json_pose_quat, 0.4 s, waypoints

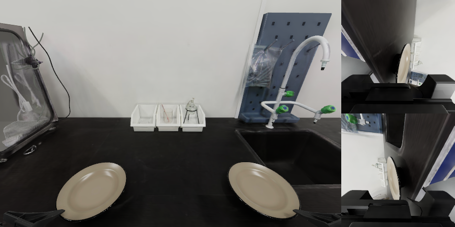R 299 -358 68, 90 23 -38, -37 -8 -92, 52. L 304 322 67, 88 -25 -40, 39 -9 92, 52. Camera 91 14 512, 90 -1 -44, -1 -100 1
{"right": {"position": [0.299, -0.358, 0.068], "rotation": [0.441, -0.652, 0.515, -0.339], "gripper": 0.052}, "left": {"position": [0.304, 0.322, 0.067], "rotation": [0.440, 0.663, 0.510, 0.327], "gripper": 0.052}}

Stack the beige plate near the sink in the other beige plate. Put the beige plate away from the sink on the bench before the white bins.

{"right": {"position": [0.322, -0.353, 0.051], "rotation": [0.433, -0.650, 0.527, -0.336]}, "left": {"position": [0.326, 0.316, 0.050], "rotation": [0.434, 0.664, 0.513, 0.328]}}
